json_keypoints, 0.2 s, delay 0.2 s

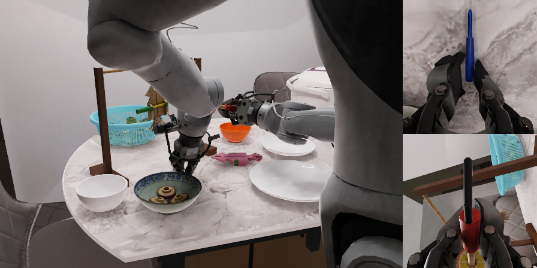R 489 -128 166, 100 5 -1, -2 27 -96, 7. L 449 58 14, 30 -5 -95, -15 -99 0, 10. Camera -193 560 407, 71 -63 -32, -66 -75 0
{"right": {"points": [369.4, -133.2, 166.7, 489.6, -131.5, 178.9, 489.0, -124.0, 152.6]}, "left": {"points": [413.0, 63.0, 128.0, 447.0, 42.6, 13.7, 451.5, 72.5, 13.7]}}

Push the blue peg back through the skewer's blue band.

{"right": {"points": [369.4, -133.2, 166.5, 489.5, -130.5, 175.3, 489.1, -125.0, 156.1]}, "left": {"points": [415.1, 62.3, 130.6, 449.8, 47.0, 16.3, 452.7, 66.8, 16.3]}}
